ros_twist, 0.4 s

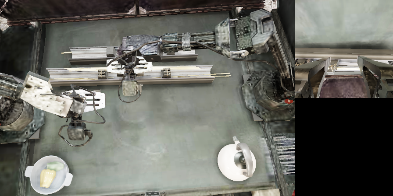R 106 46 63, 5 3 -100, -3 -100 -4, 38. L 16 190 115, 45 -2 -89, 5 100 0, 53. Camera -283 11 831, 36 -2 -93, -8 -100 0

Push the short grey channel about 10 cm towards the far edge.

right_twist: {linear: {x: 0.001, y: -0.002, z: -0.003}, angular: {x: -0.01, y: 0.00, z: -0.01}}
right_gripper: {position: 0.000}
left_twist: {linear: {x: 0.000, y: 0.000, z: 0.000}, angular: {x: 0.00, y: 0.00, z: 0.00}}
left_gripper: {position: 0.053}
